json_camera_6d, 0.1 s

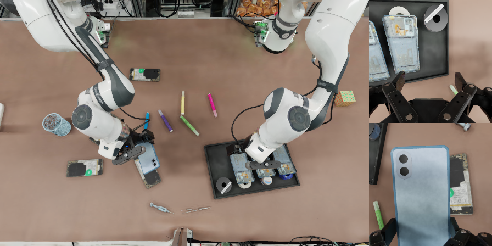R -168 97 930, 34 33 88, -87 48 16, 77. L 216 123 909, -27 38 89, -96 0 -29, 84. Camera 1063, -1 -34 -94
{"right": {"position": [-0.168, 0.097, 0.930], "rotation": [0.370, 0.816, -0.444, -0.865, 0.477, 0.155], "gripper": 0.077}, "left": {"position": [0.216, 0.123, 0.909], "rotation": [0.107, 0.926, -0.362, -0.957, -0.003, -0.290], "gripper": 0.084}}

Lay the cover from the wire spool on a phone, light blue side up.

{"right": {"position": [-0.183, 0.129, 0.952], "rotation": [0.418, 0.828, -0.373, -0.900, 0.435, -0.042], "gripper": 0.051}, "left": {"position": [0.230, 0.159, 0.922], "rotation": [0.137, 0.898, -0.419, -0.988, 0.094, -0.123], "gripper": 0.085}}
